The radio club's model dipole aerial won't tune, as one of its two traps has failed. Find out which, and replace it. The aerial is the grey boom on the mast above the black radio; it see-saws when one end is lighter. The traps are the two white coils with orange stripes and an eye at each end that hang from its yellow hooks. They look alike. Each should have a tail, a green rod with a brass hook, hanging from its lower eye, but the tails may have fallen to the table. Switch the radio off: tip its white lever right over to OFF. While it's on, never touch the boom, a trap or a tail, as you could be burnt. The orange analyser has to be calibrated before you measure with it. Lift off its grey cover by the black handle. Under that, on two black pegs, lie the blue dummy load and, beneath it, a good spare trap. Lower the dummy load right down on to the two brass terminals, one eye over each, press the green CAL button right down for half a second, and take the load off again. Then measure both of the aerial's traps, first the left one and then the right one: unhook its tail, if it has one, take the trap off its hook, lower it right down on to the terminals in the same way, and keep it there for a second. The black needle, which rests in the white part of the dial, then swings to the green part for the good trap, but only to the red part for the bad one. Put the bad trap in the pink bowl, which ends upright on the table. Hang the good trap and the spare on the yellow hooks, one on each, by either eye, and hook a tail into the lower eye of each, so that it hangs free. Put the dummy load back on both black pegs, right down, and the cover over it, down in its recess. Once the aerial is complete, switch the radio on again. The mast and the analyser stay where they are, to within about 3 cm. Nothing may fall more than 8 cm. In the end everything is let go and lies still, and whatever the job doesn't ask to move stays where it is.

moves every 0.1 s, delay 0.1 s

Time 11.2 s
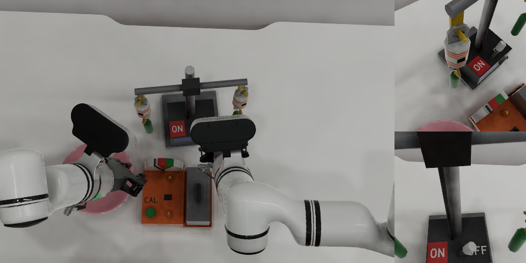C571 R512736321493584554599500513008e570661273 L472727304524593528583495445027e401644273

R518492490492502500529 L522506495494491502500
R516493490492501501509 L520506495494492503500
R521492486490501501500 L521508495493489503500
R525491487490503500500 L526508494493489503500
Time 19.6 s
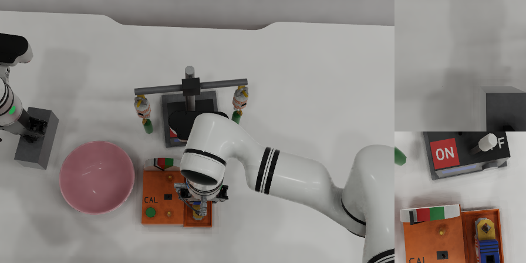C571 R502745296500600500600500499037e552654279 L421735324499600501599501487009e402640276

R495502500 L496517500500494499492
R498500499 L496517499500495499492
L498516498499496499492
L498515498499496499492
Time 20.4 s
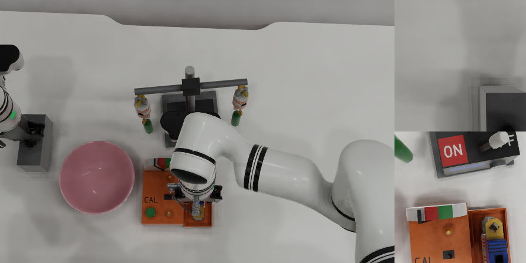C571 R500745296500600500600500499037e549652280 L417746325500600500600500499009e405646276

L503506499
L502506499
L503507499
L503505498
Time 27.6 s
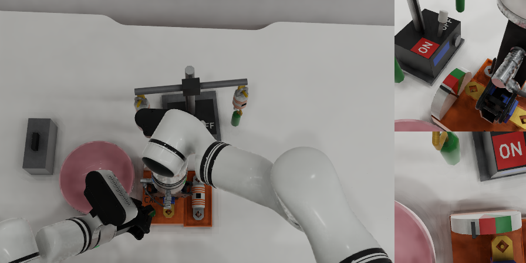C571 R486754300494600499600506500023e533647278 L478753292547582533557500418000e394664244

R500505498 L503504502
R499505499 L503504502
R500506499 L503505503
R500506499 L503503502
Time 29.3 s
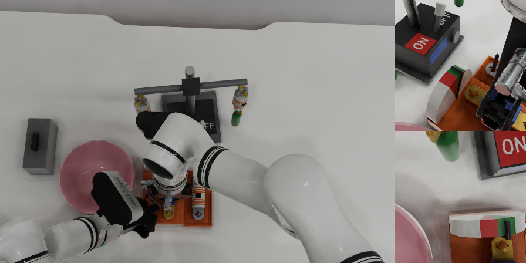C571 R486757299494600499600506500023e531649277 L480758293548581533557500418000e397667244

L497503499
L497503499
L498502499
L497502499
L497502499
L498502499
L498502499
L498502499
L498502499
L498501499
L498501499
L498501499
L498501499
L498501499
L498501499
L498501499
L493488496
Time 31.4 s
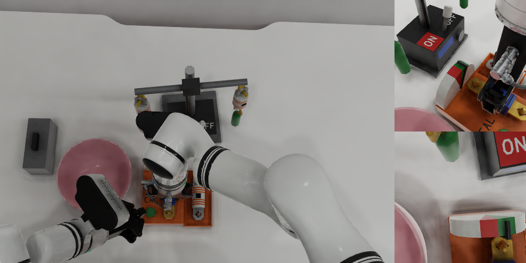C571 R486757299494600499600506500023e532649277 L474749290546582534559501419000e390661238

R500490499 L491468511509494493500
R500488500 L491468510509494493500
R513479500501501499490 L489464513511493492500
R525469499501503499490 L485458516514490490500
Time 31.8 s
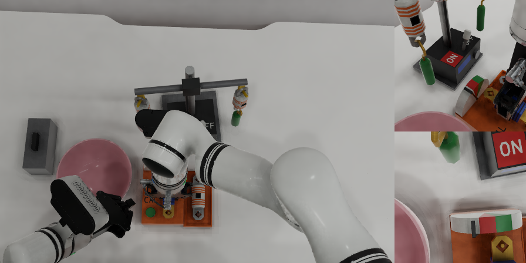C571 R487751298494600499600506498023e536646280 L468738295549573548566505425000e387658226

R536476501 L485463515513490491540
R537488501500500498490e534485512 L488470512511492492540
R537494500499501498490e530490508 L491473513510493493533
R535501502500500499490 L491477512510494493513
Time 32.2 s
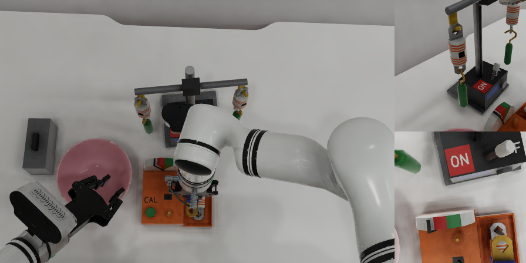C571 R501744298496600499600504496023e550640285 L462726300549559565576508435040e388657210

R536509503500498498490 L491480511510494493500
R536512502500497498490 L490482511509494494500
R522508502e520510497 L495486508506496496500
R522511500e519514495 L495488509507496496500
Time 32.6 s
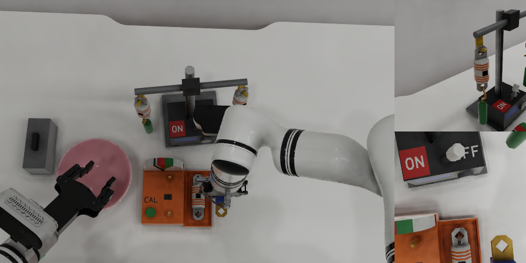C571 R514748299499600500600501499023e560640285 L457721304547549574581509443042e393658202

R524517496499499500490 L493486511509495494500
R531521496 L490486511509494494500
R527524498500500499490 L489486512510493494500
R523528497 L487487514512492493500
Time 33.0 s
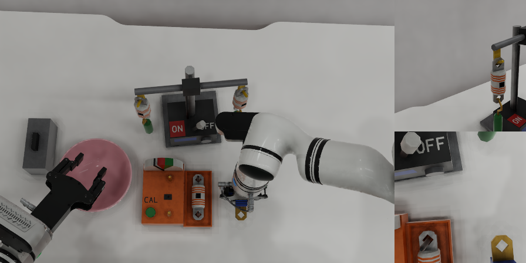C571 R524756298499600499600501501023e567646282 L453718308543537582587508451042e398661197

R513518497e508521489 L492490509508495495500
R504513497e503520490 L493492508507496495500
R498513499 L491490511510494494500
R499509499 L489494512510493494500
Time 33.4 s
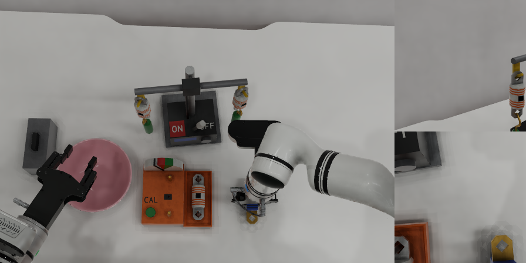C571 R527763297499600499600501500023e570651279 L448717311538524589591507459042e405666196

R500503499 L490494511509494494500
R500501499500500499514 L491494511509495495500
R500501499500500499513e500507496 L492494510509495496500
R500500500500500500511e502507496 L493494509508496496500
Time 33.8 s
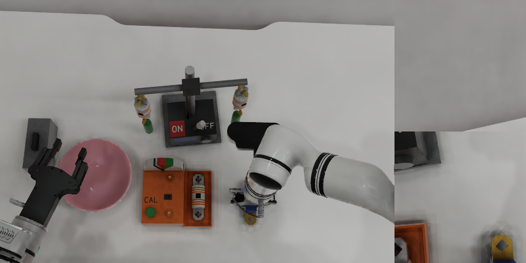C571 R527763298500600500600500501033e569653279 L444717315532513594595504468042e412671197

L494494509507496496500
R497485502502499500500 L495493508506497497500
R493471504504497501500 L496493507506497497500
R493472506505497501500 L497493506505498498500
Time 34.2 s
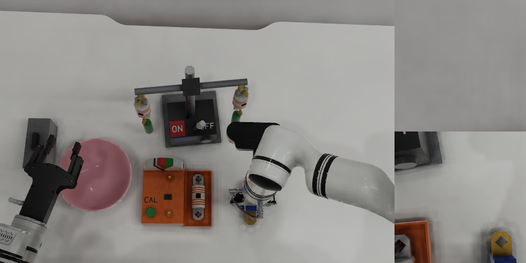C571 R526758297499600501600501501035e570652279 L441718317527506596596502473042e416675200

R486478512510496502500 L498494506505498498500
R476480516514493504500 L497493506506498497500
R482487510509494504500 L499493505504499498500e498503508
R483488511510494504500e502505497 L500493503e495500504
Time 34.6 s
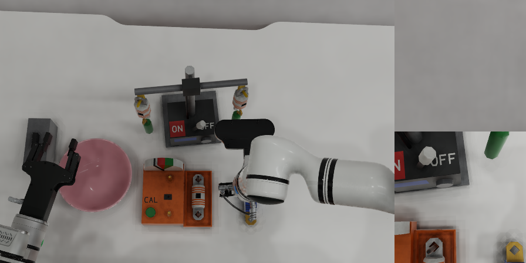C571 R519751301494599514600505508035e571648280 L439718318524502597597500476042e417677202

R478485518516493504500e500509496 L502492502
R481489509510495503500 L502492502
R481490508509495503500 L502492502
R477487517515494504500 L501492502
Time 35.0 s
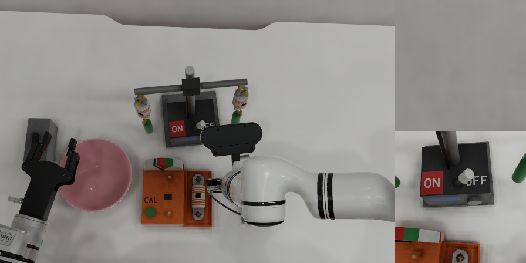C571 R513746307489595530598506516035e571650279 L440718318524502597597500476042e416677203

R469486517517492506500 L501494502
R470488515517492506500 L501497501
R473491515515493505500e498525485 L500498501
R475493513514494504500e499527483
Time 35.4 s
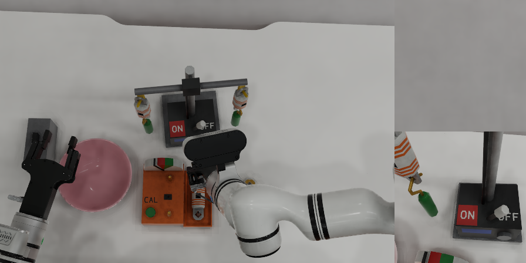C571 R500742314478584550595507531035e569655277 L440716319525500597597500475042e416677203

R479494514513496505500
R481495513512496504500
R483496513511497504500 Le494499502
R483496512510497504500e500521482 Le494498503
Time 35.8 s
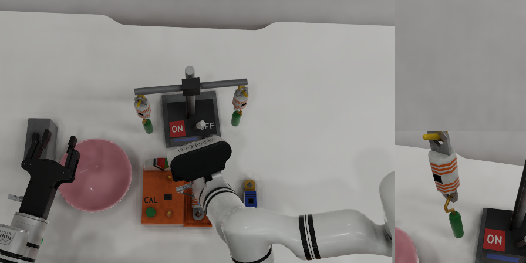C571 R492740319469573561592506539035e567663272 L440716319524500597597500476042e416677203

R486498511509497503500e501522480
R488498510508498503500
R490498511508498503500
R490498510508499503500
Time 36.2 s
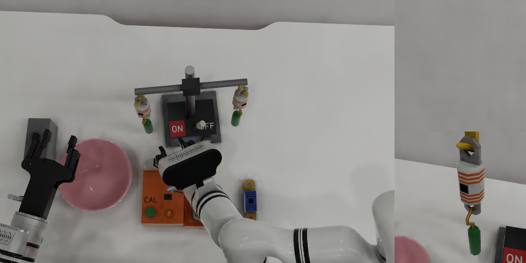C571 R486740322463564567589504546035e566669267 L440716319525500597597500475042e415676204

R492498510507499502500e498515483
R491497509506499502500e498515482
R495498510505501502500
R495498509505500502500
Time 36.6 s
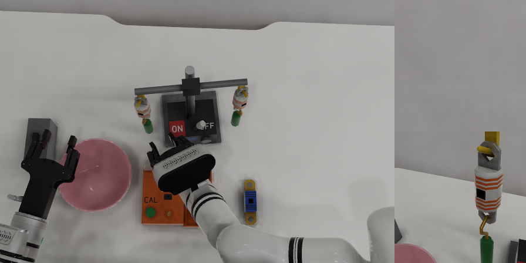C571 R482740324459558571587502549035e565672262 L440716319525500597597500475042e415676204

R498497507504500501500
R499498506504501501500
R497497507505500501500e498509487
R498498506503500501500e499508488
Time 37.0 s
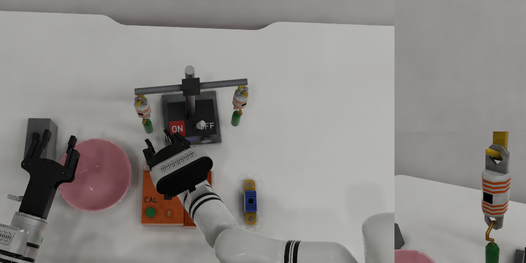C571 R479740325456553572586500552035e564674260 L440716319525500597597500475042e415676204

R500497507503502502500 Le495499502
R498496509504501501500 Le494499503
R499497507503501500500
R502497506
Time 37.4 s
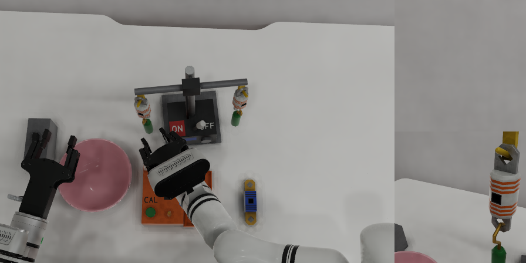C571 R478740326455551573585500552035e563676258 L440716319525500597597500475042e414676204

R502496505
R503496505
R503496505
R503496505
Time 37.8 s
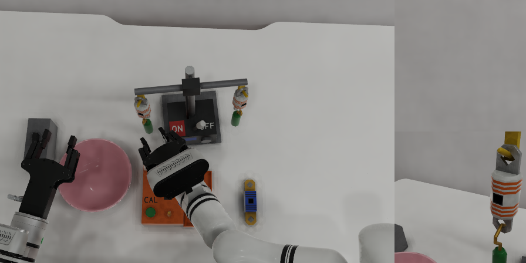C571 R478740327455551574585500552035e563676258 L440716319525500597597500475042e414676204

R502498503
R501499502
hold
hold
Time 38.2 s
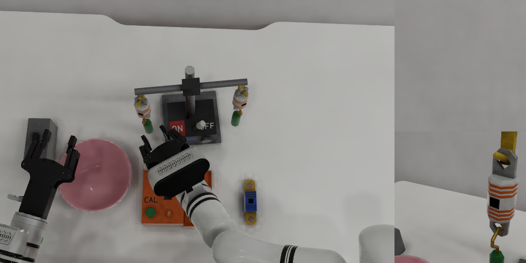C571 R478739327456550574586500551035e562676258 L440716319525500597597500475042e413676205

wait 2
R494505509496500498500
R488510518492500495500
R485508520495500497500
R487508516
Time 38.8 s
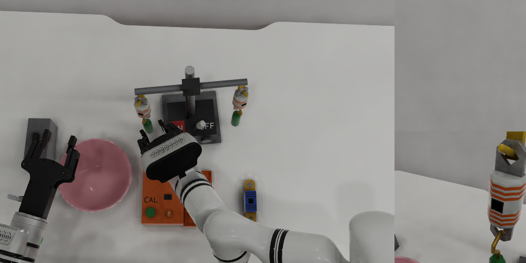C571 R476743333459557571586500551035e558674262 L440716319525500597597500475042e413676205

R494507507
R498501502
R498499500500499500465
R499499500500499500465
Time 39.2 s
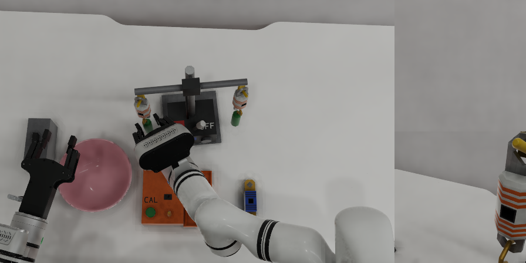C571 R474745335459557571586500551021e554673263 L440716319525500597597500475042e413676205

R499499500500500500478
R500500501500500500484
R499500500500500500484
R500500500500500500484
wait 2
R498494500
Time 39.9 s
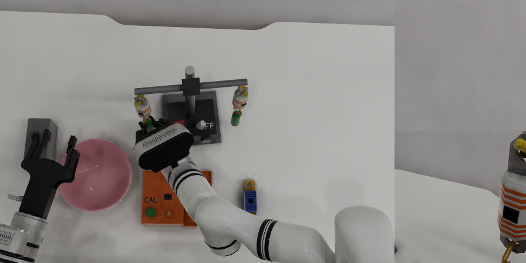C571 R474744335459557571586500551016e554673264 L440716319525500597597500475042e413676205

R497489500
R496486500
R498486500
R497488494
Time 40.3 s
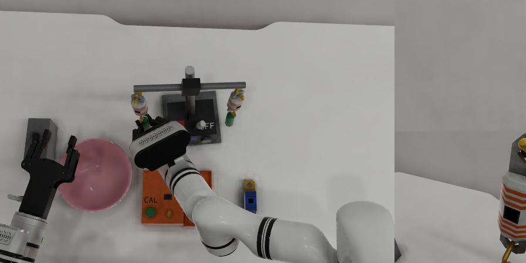C571 R473740334458558570586500551017e555671265 L440716319525500597597500475042e413676205

R497491489e501497504
R497493484e501498503
R497492484
R501492482 L514499503
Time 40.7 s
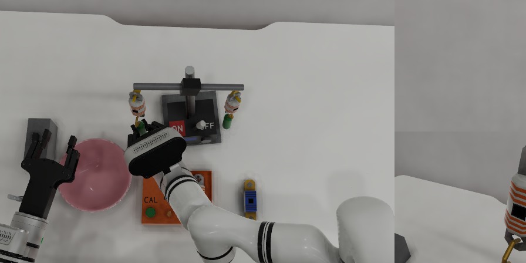C571 R471736329458557571586500551017e556671266 L440716319525500597597500475042e414676204

R506494480 L527498505
R520494486500501500490 L528497505
R532493492500502500490 L519498504e507503502
R539493495500503499490 L516499503e504503502
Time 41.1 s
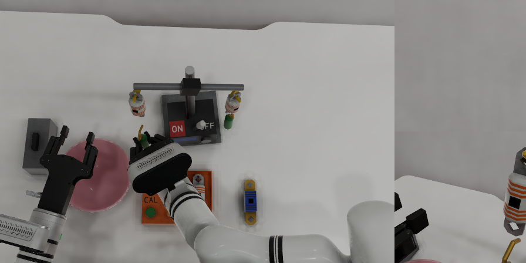C571 R477733323459557571587500550016e562672264 L449715321524500597597501476042e418678204

R526495495 L512499502
R525495496e525504487 L512499503
R531493495e532504482 L513499503
R538494496499503501490 L516498503
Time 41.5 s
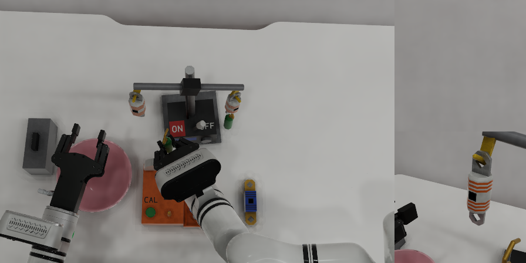C571 R489730320460558571587499549016e574671261 L455715322525500597597501475042e420679205

R534494499500500500490 L517498503
R531495501500497500490 L518499503
R532496502500497500490e536488486 L517499503e505503504
R532496502500497499490e534489482 L515499503e503503505
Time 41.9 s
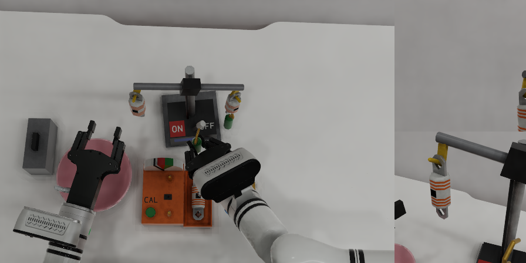C571 R502728320458557570586499551016e587666257 L462714322524500597597501476042e424680205

R532496505499497500490 L515498504
R531495508500496500490 L514498504
R532495509500496500490 L514498503
R532496508500496500490 L514498503
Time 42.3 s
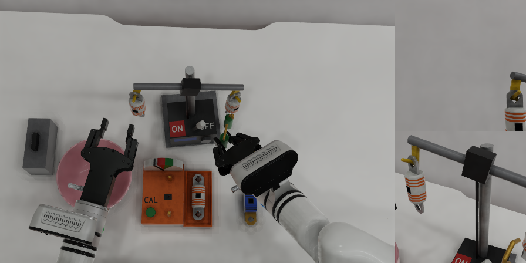C571 R514725322454557567583500556016e599659252 L467714324525500597597500475042e426681207

R530496507 L514499503e503502506
R527497506 L513499502e501502506
R523496505 L508499501
R522497506 L502500501
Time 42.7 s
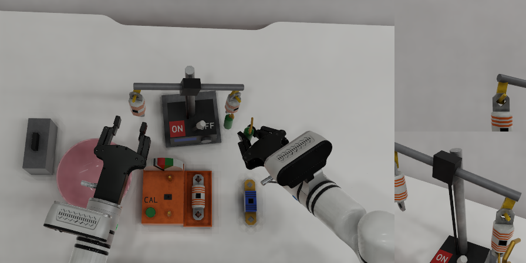C571 R524724324452557567581500558016e606652249 L472713324525500597597500475042e428682208

R520497505
R519498504
R517498503
R517498504 Le492500506
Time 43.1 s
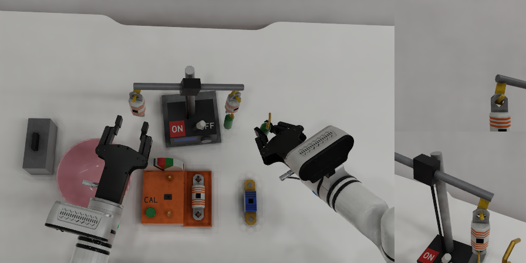C571 R531722325452557567582500558016e610648246 L472713324525500597597500475042e427682208

R515498504 Le490500507
R515498503
R514498502
R512499502500501499490
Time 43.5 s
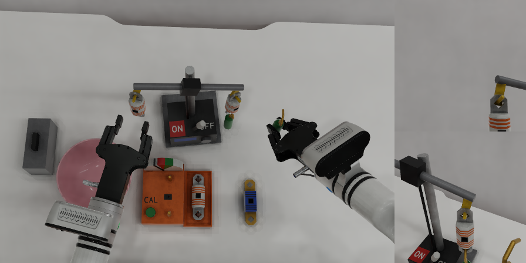C571 R536721326452557567581500558016e612645244 L472713325525499597597500475042e426682210

R510499502
R506499501
R506500501e502501494 Le491500507
R508500501e502501493 Le490500507
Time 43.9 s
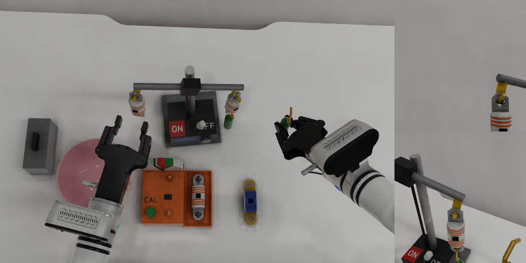C571 R539720327453558567581499558016e612644243 L472713324524500597597500476042e425682210

R509499501
R507499501
R505500501
R503501500
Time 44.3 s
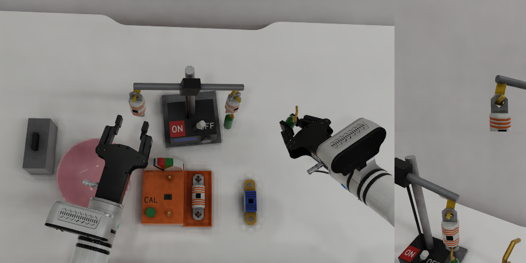C571 R541720327453558567582499558016e613644241 L472713325525500597597500475042e424682211

R502501500
R502501500
hold
hold
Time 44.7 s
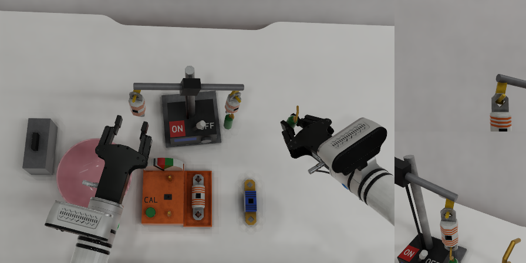C571 R541720327453558567582500557016e613644241 L472713324525500597597500475042e424682211

L502498511496500501500
L504496522491500502500
L505494523494500500500
L505498519
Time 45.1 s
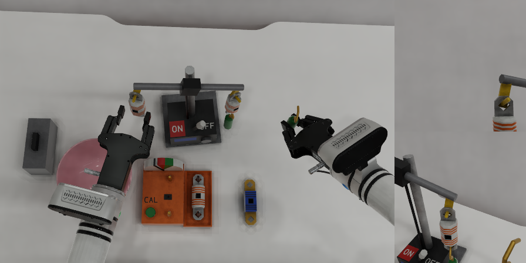C571 R541720327453558567582500557017e613644241 L473712331525508597597501475042e425682212

L503501511e498503513
L501500503e496501507
L500500500500500499460
L500500500500500499460
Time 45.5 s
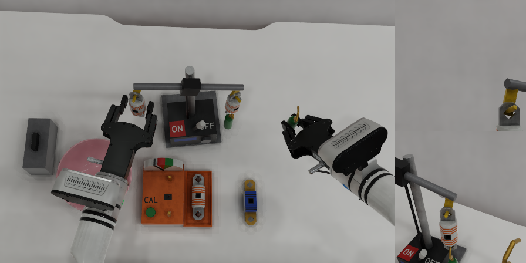C571 R541720327453558567582500557017e613644241 L474712334525508597597500475029e425683214

L501500500500500500472
L500500500500500500475
L500500500500500500475
L500500500500500500475
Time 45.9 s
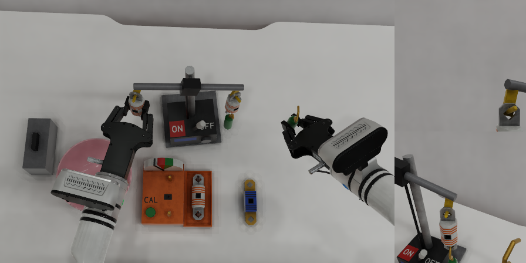C571 R541720327453558567582500557017e613644241 L474712334525508597597500475026e425683214

L500498499
L500496498
L499493491
L498492484
L498494478498502500490e487491481
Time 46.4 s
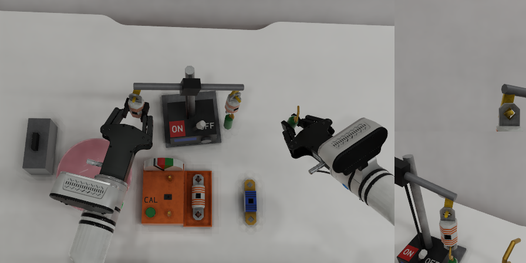C571 R541720327453558567582500557017e613644241 L474710330525508597597500475026e424681210

L499495475496504501490e484489479
L502503475491508503490
L506511475488511504490
L506514476487512503490
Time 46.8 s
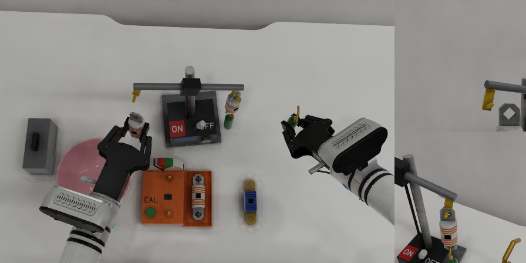C571 R541720327453558567582500557017e613644241 L475711320535520592593501464026e421677202

L506515476486512504490
L504514478486510504490
L503513480486508503490e528499487
L500514483486505504490
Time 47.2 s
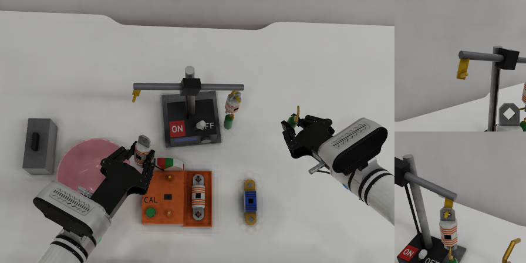C571 R541720327453558567582500557017e613644241 L477718311547540579587497450026e427675195

L498514485486502505490
L496514488486499505490
L494514490487497506490e512506508
L492515493486495506490e505507512
